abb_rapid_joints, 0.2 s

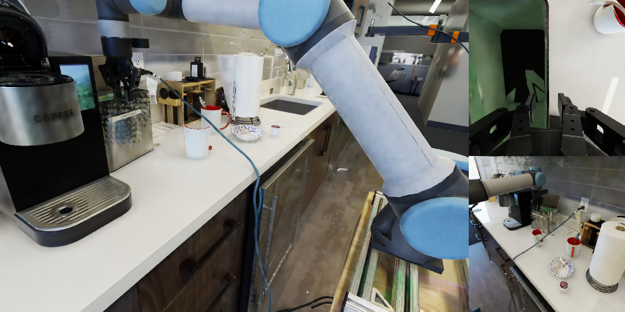R joints -178 -45 42 -86 -90 81, 783 158 213, -1 -1 -100, -98 -19 1, 30. Camera 124 636 378, 45 -79 -41, -85 -52 6
MoveAbsJ [-178.1,-45.4,41.7,-85.7,-90.5,81.1], vmax, fine, tool0;
g_MoveTo 29.8;

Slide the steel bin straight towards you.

MoveAbsJ [-178.2,-46.0,43.4,-87.1,-90.5,81.0], vmax, fine, tool0;
g_MoveTo 30.0;
